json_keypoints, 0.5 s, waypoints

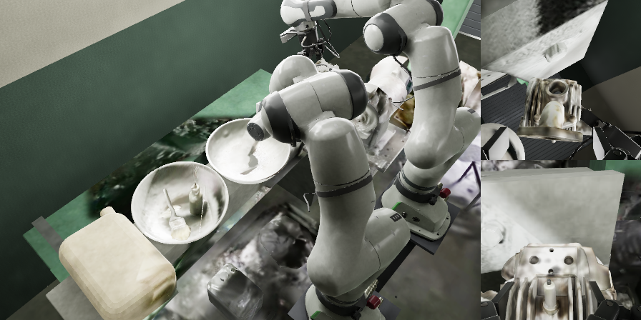R 562 -461 196, -37 -4 -93, 1 -100 5, 75. L 511 -300 176, 16 -96 -24, 87 2 50, 85. Camera -53 671 1070, 44 -48 -76, -74 -67 0
{"right": {"points": [606.0, -456.0, 307.3, 561.9, -413.8, 193.6, 562.4, -508.9, 197.9]}, "left": {"points": [492.1, -184.8, 205.7, 557.0, -298.6, 202.6, 465.8, -300.5, 150.1]}}

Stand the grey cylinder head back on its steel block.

{"right": {"points": [627.7, -455.8, 284.8, 591.3, -433.9, 169.2, 592.4, -489.7, 171.7]}, "left": {"points": [514.2, -54.3, 257.3, 555.1, -178.2, 245.6, 474.9, -154.1, 182.1]}}
